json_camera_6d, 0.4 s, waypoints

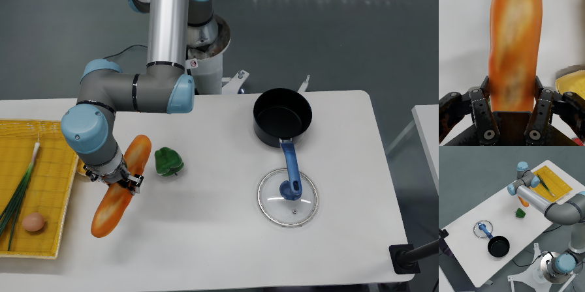R -240 101 912, -1 45 89, -94 -29 14, 58. Camera 1009, 0 -45 -89
{"arm": {"position": [-0.240, 0.101, 0.912], "rotation": [-0.328, 0.842, -0.429, -0.945, -0.295, 0.144], "gripper": 0.058}}

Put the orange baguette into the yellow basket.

{"arm": {"position": [-0.408, 0.122, 0.923], "rotation": [-0.206, 0.872, -0.445, -0.979, -0.186, 0.089], "gripper": 0.018}}
